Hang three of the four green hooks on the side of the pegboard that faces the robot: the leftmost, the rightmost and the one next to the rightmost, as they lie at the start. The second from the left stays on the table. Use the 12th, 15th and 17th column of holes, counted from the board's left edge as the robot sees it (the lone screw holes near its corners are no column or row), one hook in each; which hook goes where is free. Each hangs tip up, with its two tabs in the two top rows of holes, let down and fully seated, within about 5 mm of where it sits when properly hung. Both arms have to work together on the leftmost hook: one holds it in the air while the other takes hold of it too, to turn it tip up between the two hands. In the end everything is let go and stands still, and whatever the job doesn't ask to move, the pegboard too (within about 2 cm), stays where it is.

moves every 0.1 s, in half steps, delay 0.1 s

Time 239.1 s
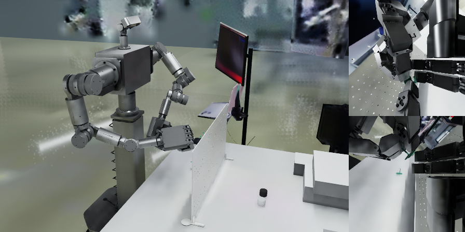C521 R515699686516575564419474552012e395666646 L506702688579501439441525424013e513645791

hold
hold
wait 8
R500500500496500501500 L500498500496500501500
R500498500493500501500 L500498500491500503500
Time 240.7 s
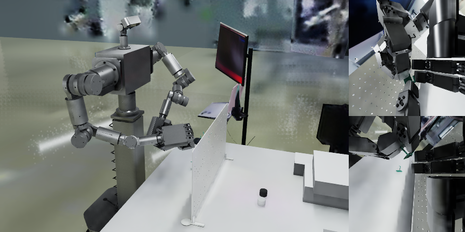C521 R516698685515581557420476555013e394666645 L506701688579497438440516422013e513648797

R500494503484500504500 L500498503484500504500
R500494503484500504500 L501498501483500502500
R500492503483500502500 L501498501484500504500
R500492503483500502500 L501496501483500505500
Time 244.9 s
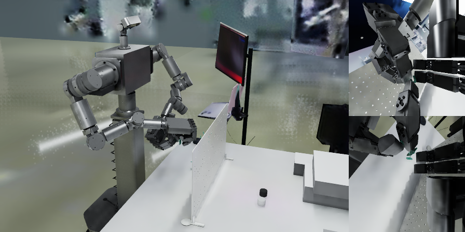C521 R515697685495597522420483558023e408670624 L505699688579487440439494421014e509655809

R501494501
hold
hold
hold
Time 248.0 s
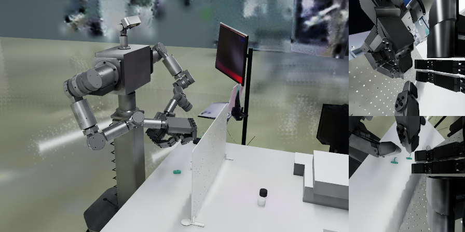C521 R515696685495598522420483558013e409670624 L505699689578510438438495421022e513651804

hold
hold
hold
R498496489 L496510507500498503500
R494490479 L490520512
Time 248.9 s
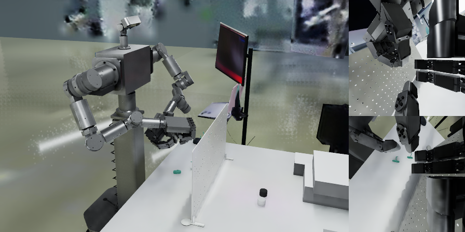C521 R513694681495598521420483557013e408670618 L503703691580512441441493419022e510654806

R491496476499496501500 L494516505500492506520
R490496471497496503500 L494516505498490507507
R488496473 L494516505500490508500
R492498477499498501500 L496514504500492506500
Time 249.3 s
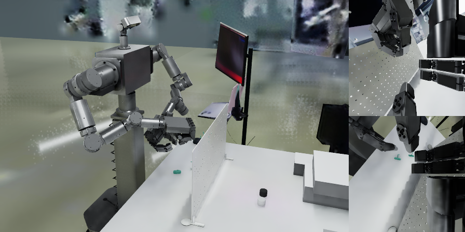C521 R511692675494598521419483556013e409669611 L502707692583515446447490416042e508656808

R489500480498496504505 L497512503500492506500
R488502476498496504505 L496516504501490507500
R487504474498496504500e491492473 L496518504500490508500
R485504475498496504500e491492473 L496518504498490507500
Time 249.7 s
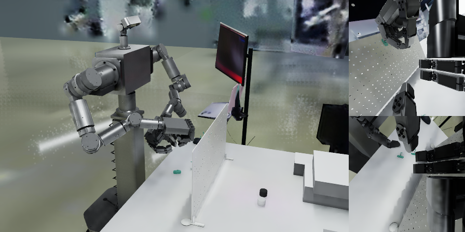C521 R508693671490598520418481554019e408667605 L502710693585519451452488413042e505657808

R489504480 L496514504500492506500
R489508480499496501500 L497514503500494506500
R485510478498494504500 L499516501498492507500
R485510475498496504500 L496520504500490508500
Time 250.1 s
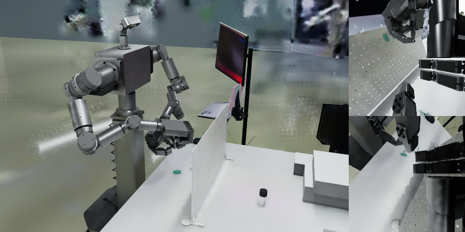C521 R505694666487597519416479551019e407665599 L501713694587522457459485410042e501660809

R487510477497496503500 L496520504501490507500
R486508483 L497516503500492506500
R486510483498496504500 L497514500500492506500
R485514481498496504500 L496518501500490508500
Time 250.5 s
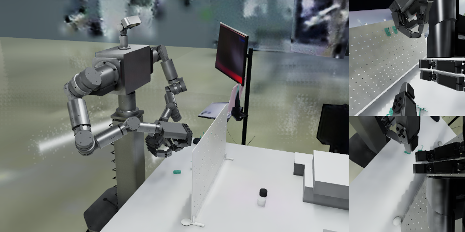C521 R502696663484597517415477548019e405663593 L501717694589526463466483407042e498661810

R488514478497496503500 L497518500500490508500
R485514481498496504500 L497520503500490508500
R488510484 L499516501500492506500e473510501
R488514484500498503500 L499518501500492506500
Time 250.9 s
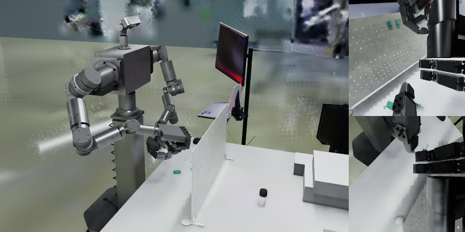C521 R499699659481597516415476547019e404660588 L500720694590532469474481405042e493663809

R485516484498496504500 L497518500498490507500
R485518481497496503500 L496520501500488508500
R484518482500496503500 L499518501500490508500
R486516485500496503500 L499516501500492506500
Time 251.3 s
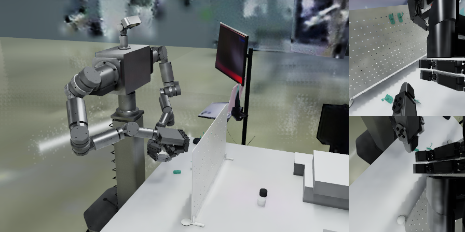C521 R496702656479596515414474544019e403658584 L500724694590535475482479404042e487664808

R489516486497498503500 L500516500500492506500
R486518485497498503500 L499518499500490508500
R485520487498496504500 L500520500500490508500
R486520485 L497518500500490506500
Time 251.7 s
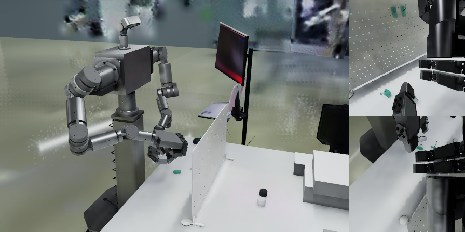C521 R493705654476596513413473542019e401656581 L500727694590539480488479403042e484665807

R489516486500496503500e489496494 L499516501500492506500
R488516490 L497514500500494506500
R489516491500498503500 L500514500500492506500
R490516493 L500512500500492506500
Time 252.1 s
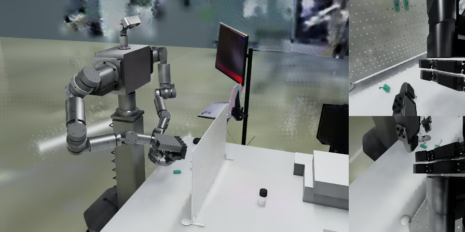C521 R490710651474596512413471540019e400654579 L500731694589543486495478403042e479665805

R493514493499498501500 L500512500500494506500
R492512494 L501510499500494506500
R492510494500498503500 L501508499500494506500
R495510494 L499508499
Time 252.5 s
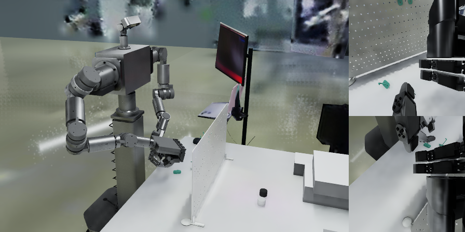C521 R489712650473596511413471539019e399653578 L500733694588546490500478403042e477665803

R496510493 L500508500500496503500
R497506497 L500504500
L500504500
L500508500500498503500
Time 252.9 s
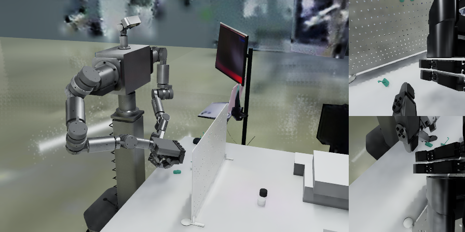C521 R488713649472595511413470538019e399653577 L501734694588547492503478403042e475665802

L501510499500496503500
L501508499
L500508500500496503500
L500506500
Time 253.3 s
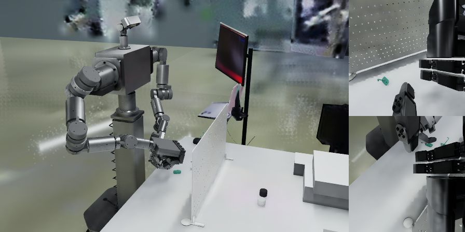C521 R488713649472595511413470538019e399653577 L501736694587549494505478403042e474665801

Re494506508 L500504500
Re493508510 L500504500500498503500
L501504499
L501506499
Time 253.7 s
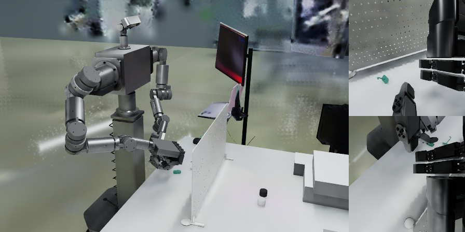C521 R487714649472595511413470538019e398653578 L501737694587550495507478403042e473664800

L500506500499498501500
L500504500
L500504500501498501500
L500504500
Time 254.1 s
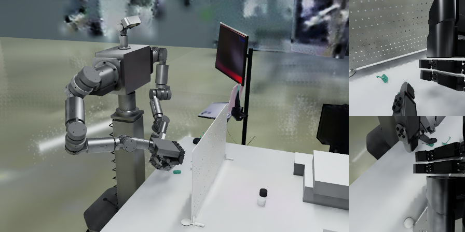C521 R488714649472595511413470538019e398653578 L501738694586550496508477403042e472664799

L501504499499498501500
L501506499
L500506500500498503500
hold
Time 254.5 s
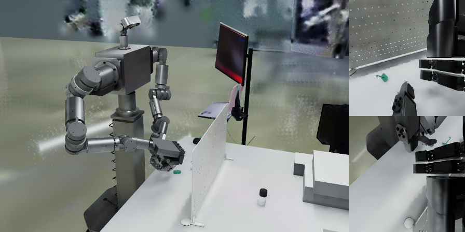C521 R488714649472595511413470538019e398653578 L501739694586551496510477403042e472664797

hold
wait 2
L504506502
L510512502
L508512500
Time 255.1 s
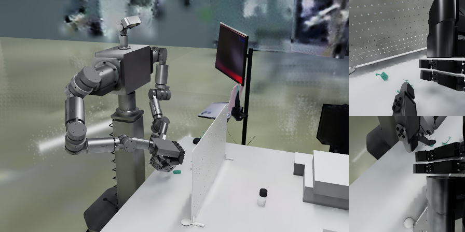C521 R488714649472595511413470538019e398653578 L501740694586552497510477403042e472664797

L508510500
L507510502
L506510500
L504508499
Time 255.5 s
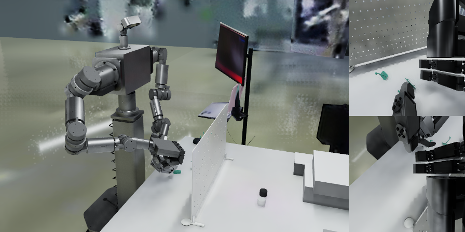C521 R488714649472595511413470538019e398653578 L503743694586552497510477403042e473663794

L506508500
L504508502
L503508500
L503506500
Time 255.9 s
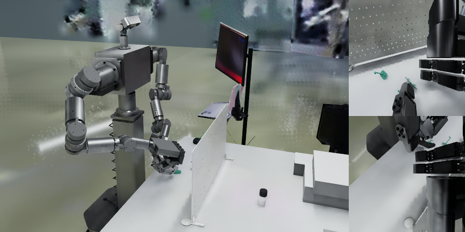C521 R488714649472595511413470538019e398653578 L504745694586552497510478403042e474662792

L503506500
L503506500
L503504500501498499500
L503504500
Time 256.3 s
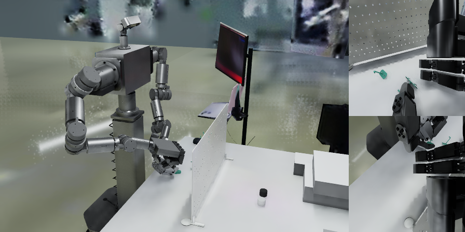C521 R488714649472595511413470538019e398653578 L505746694586551497510478403042e474661791

L500504500
L500506500
L500504500
L500504500
